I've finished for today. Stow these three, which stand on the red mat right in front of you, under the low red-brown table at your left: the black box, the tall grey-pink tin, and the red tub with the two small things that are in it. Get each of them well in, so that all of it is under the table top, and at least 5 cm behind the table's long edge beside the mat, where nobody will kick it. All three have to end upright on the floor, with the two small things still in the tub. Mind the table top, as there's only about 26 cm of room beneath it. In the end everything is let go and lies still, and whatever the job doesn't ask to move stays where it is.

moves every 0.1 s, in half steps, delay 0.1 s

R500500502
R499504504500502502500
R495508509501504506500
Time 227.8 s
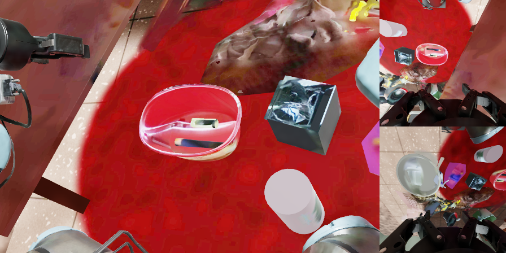C554 R549612339511586549402501520088 L396617369508589546402500517088

R492514517501508510500
R489522524502512514500
R484528532500516518500
R479534539501518522500
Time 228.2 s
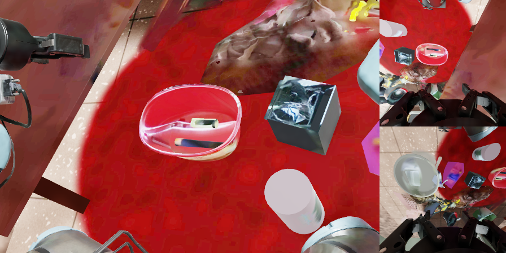C554 R548614341510586549403498523088 L396617369508589546402500517088

R473540544501522526500
R468546550500526530500
R460552555500528534500
R453558560498532536500
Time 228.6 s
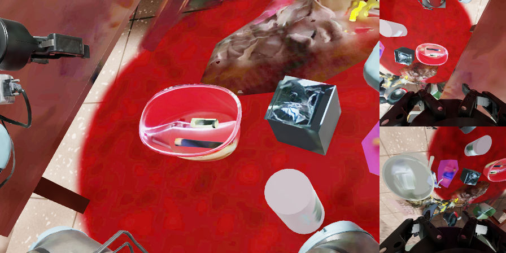C554 R545618346505587549406488531088 L396617369508589546402500517088

R445564563497534539500
R435570564495536541500
R427574565491540543500
R419580566489542546500
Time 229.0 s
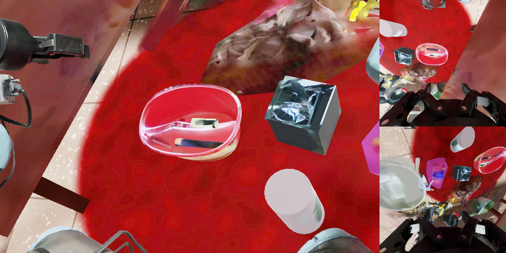C554 R539625353498588548414474544088 L396617369508589546402500517088

R409584566488544546500
R401590563486544546500
R392592560484546546500
R384596555481546545500
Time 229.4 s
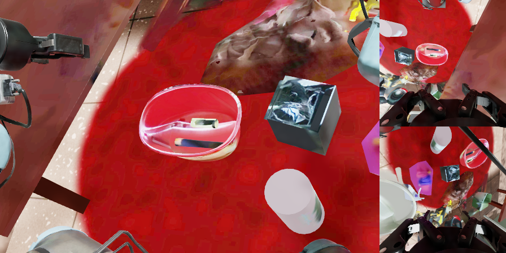C554 R529635361490589545430462560088 L396617369508589546402500517088

R377598549477548545500
R372602544475548543500
R365602537473550542500
R363604529471550540500
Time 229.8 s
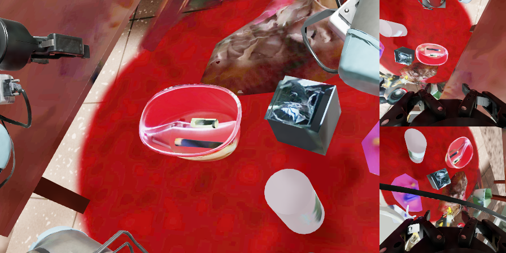C554 R515646367481590540451456575088 L396617369508589546402500517088

R359604519470550538500
R358604511468548536500
R357602503468548534500
R358600495467546530500
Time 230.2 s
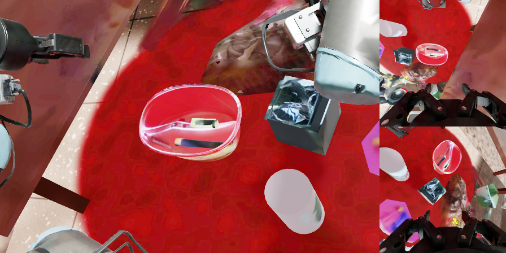C554 R498658370474591534475460588088 L396617369508589546402500517088

R359598487465546528500
R365596480467544524500
R370592474466544522500
R375588469466542520500
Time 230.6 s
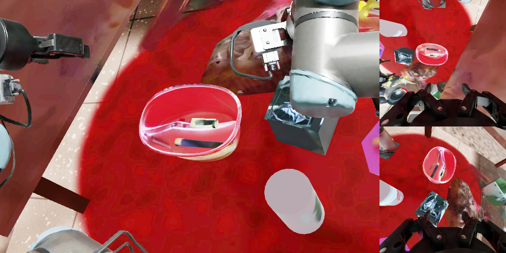C554 R481670369469591527497471596088 L396617369508589546402500517088

R383582466468540518500
R393578463470536516500
R401570462471534514500
R411564461475530511500
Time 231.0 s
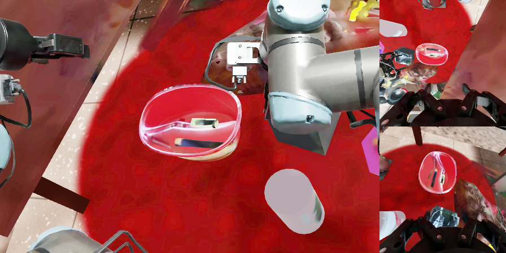C554 R467680365466592520515484598088 L396617369508589546402500517088

R421558463477526509500
R431550466481522506500
R444542471483520506500
R455534475486516504500
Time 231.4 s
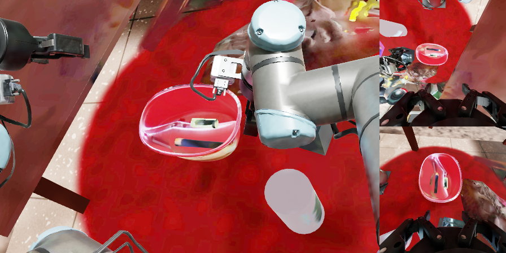C554 R457687361464592515526494596088 L396617369508589546402500517088

R470524482490512503500
R480516486494506503500
R489510491
R493506495
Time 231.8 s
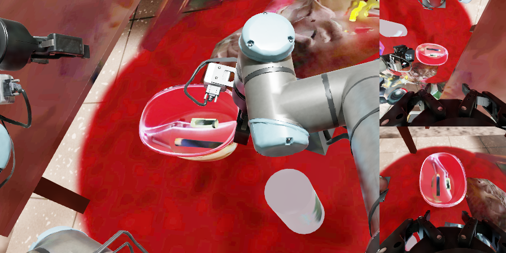C554 R453690359463592513532499595088 L396617369508589546402500517088

R496504499
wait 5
R496510500
R494522501500498498500
R490532501
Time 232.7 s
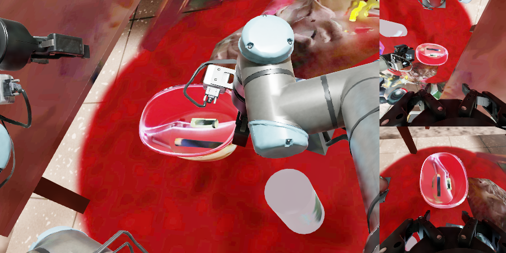C554 R452691359463592513532500595088 L396617369508589546402500517088

R488540501500496498500
R486544502
R486546504500496500500
R482546504
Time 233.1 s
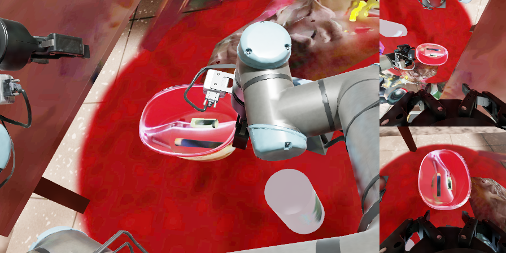C554 R451695359463592512531500595088 L396617369508589546402500517088

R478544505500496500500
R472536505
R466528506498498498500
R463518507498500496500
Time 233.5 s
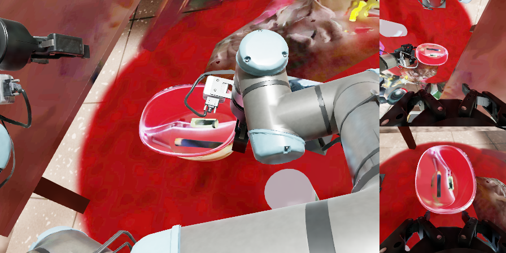C554 R448700359463592511529500596088 L396617369508589546402500517088

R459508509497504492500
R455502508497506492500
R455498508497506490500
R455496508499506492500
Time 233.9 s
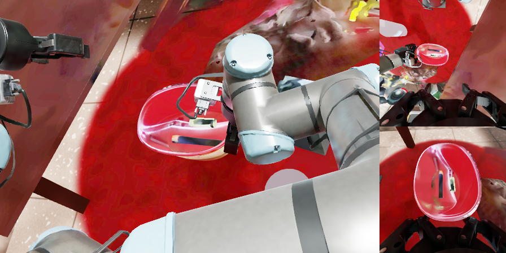C554 R444702360465593511530500595088 L396617369508589546402500517088

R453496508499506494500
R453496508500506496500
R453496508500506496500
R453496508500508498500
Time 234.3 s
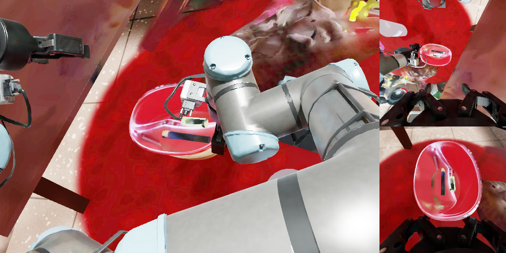C554 R438702361468594511532500595088 L396617369508589546402500517088

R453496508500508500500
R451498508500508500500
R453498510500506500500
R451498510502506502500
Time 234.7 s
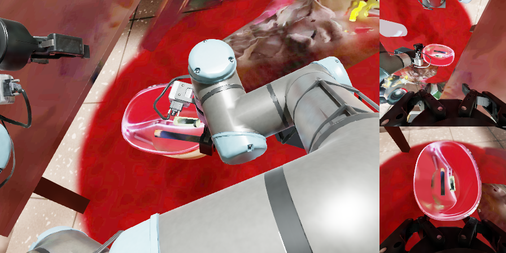C554 R432701362469594511535500594088 L396617369508589546402500517088

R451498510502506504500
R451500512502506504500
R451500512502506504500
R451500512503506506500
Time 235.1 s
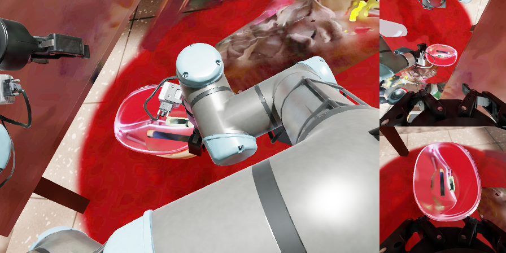C554 R426701363468594513538500593088 L396617369508589546402500517088

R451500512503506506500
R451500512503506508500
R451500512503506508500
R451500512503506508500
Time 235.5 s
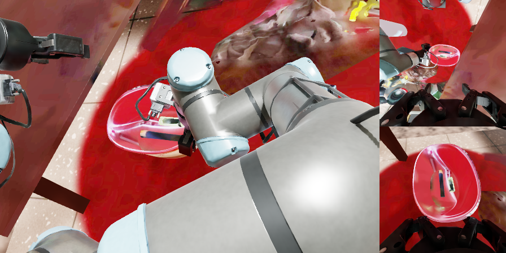C554 R421702364466593515540500592088 L396617369508589546402500517088

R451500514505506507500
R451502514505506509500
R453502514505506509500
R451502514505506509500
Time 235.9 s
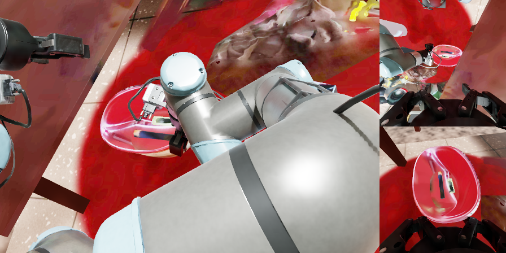C554 R415702365464592517542500591088 L396617369508589546402500517088

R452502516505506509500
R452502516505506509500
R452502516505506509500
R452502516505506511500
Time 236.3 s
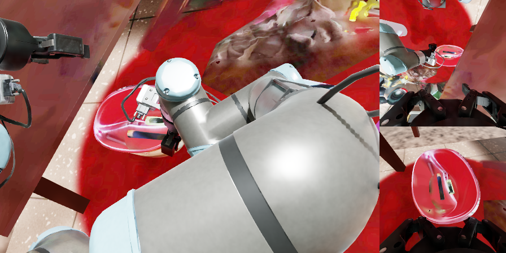C554 R409702367461590520545500589088 L396617369508589546402500517088

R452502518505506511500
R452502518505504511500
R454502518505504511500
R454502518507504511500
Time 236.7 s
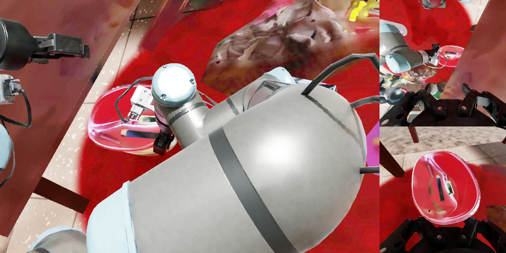C554 R403703369457587522547500588088 L396617369508589546402500517088

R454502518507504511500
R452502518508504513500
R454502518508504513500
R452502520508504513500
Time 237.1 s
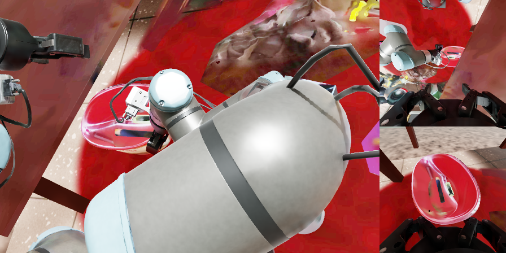C554 R398703371453585526548500588088 L396617369508589546402500517088

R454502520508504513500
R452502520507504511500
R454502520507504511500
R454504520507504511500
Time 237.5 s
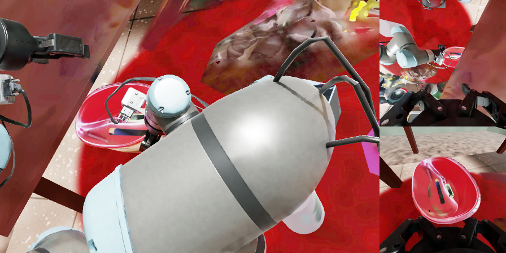C554 R392704373449581529550500587088 L396617369508589546402500517088

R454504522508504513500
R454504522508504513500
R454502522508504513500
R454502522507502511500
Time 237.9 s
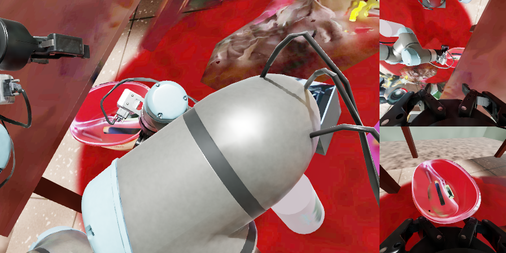C554 R387704375446578532551500586088 L396617369508589546402500517088

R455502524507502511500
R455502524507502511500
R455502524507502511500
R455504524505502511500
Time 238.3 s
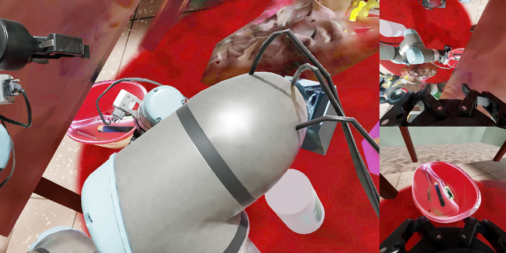C554 R381705378443574535552500585088 L396617369508589546402500517088

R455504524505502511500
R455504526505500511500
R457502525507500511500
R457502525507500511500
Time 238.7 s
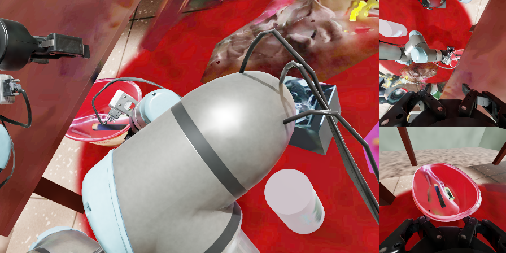C554 R376705381439570537553500585088 L396617369508589546402500517088

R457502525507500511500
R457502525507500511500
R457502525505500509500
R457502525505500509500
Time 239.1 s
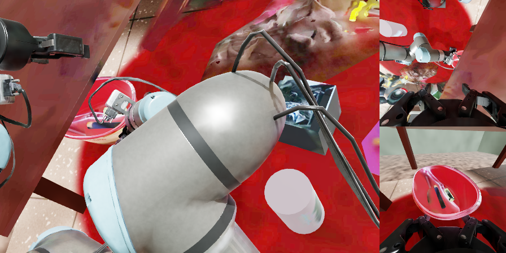C554 R371706384436566539552500585088 L396617369508589546402500517088

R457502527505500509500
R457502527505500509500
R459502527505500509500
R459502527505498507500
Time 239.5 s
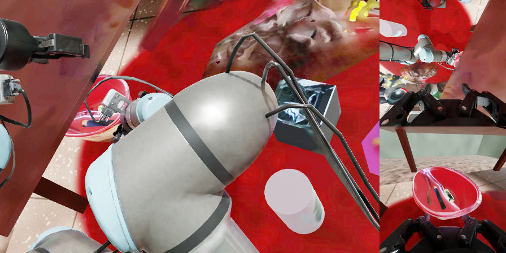C554 R366706387434563541552500585088 L396617369508589546402500517088

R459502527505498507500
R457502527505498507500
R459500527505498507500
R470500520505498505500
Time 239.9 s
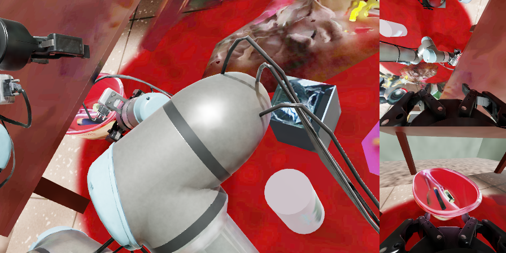C554 R361707390432560541552500585088 L396617369508589546402500517088

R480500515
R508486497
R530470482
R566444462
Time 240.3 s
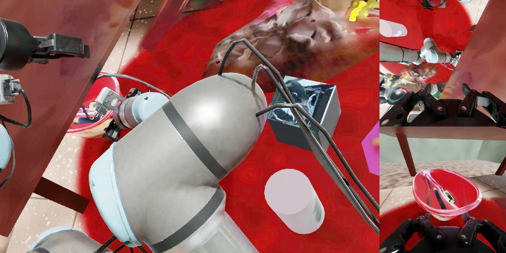C554 R358707391430558542551500586088 L396617369508589546402500517088

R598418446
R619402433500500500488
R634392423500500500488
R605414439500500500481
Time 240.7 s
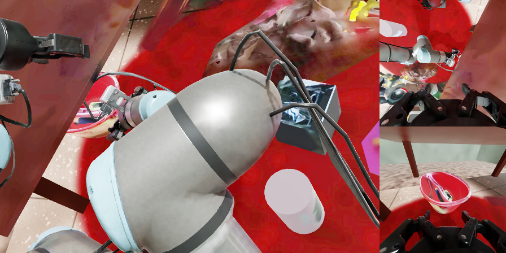C554 R368699386430558541551500586088 L396617369508589546402500517088

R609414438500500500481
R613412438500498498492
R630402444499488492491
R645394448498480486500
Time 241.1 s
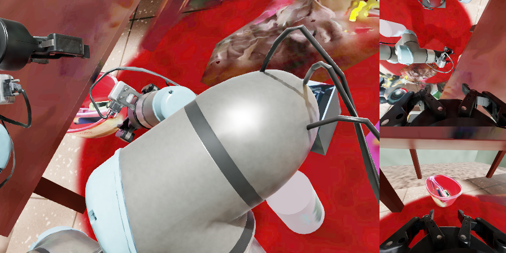C554 R382688378430558541551500586069 L396617369508589546402500517088

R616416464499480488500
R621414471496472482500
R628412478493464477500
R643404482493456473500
